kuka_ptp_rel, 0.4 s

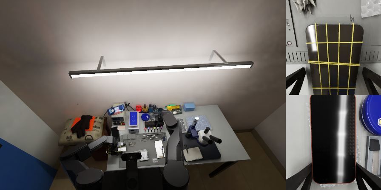R joints -71 15 114 -20 -22 57 -22, 586 -219 24, 9 38 -92, 99 4 12, 70. L joints 45 -41 -75 90 43 -40 -58, 355 164 15, -1 -19 -98, -100 1 1, 99. Camera -124 -50 1196, 70 -4 -72, -7 -100 -2

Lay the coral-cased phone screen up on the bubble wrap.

R: PTP_REL {A1 -0.07, A2 -0.36, A3 0.19, A4 0.50, A5 0.24, A6 0.41, A7 -0.04}
R: GRIP(84.9)
L: PTP_REL {A1 -0.18, A2 0.05, A3 -0.08, A4 0.08, A5 -0.13, A6 0.28, A7 -0.21}
L: GRIP(58.8)
